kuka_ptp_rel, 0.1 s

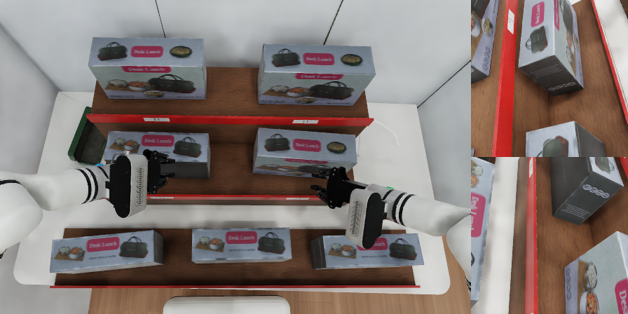R joints 11 88 -81 -110 -107 -81 104, 370 -200 236, 44 51 -74, 87 -3 50, 23. L joints -26 -82 89 111 107 81 -120, 389 139 273, 41 -51 -76, -87 5 -50, 24. Camera 161 13 955, 35 -3 -94, 0 -100 3

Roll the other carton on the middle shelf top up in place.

R: PTP_REL {A1 1.87, A2 0.97, A3 -1.26, A4 -0.95, A5 -1.66, A6 -0.30, A7 2.35}
R: GRIP(23.5)
L: PTP_REL {A1 1.30, A2 0.88, A3 -1.40, A4 -1.32, A5 -1.77, A6 0.18, A7 2.65}
L: GRIP(23.4)
